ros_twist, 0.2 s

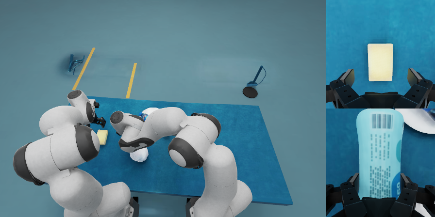R 416 212 93, 17 -2 -99, -8 -100 0, 59. L 461 428 143, 0 -1 -100, -2 -100 1, 85. Camera -84 -15 1134, 57 1 -82, 1 -100 -1

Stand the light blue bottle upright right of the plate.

right_twist: {linear: {x: 0.002, y: 0.000, z: 0.027}, angular: {x: 0.00, y: 0.00, z: 0.00}}
right_gripper: {position: 0.042}
left_twist: {linear: {x: 0.000, y: 0.000, z: 0.000}, angular: {x: 0.00, y: 0.00, z: 0.00}}
left_gripper: {position: 0.085}
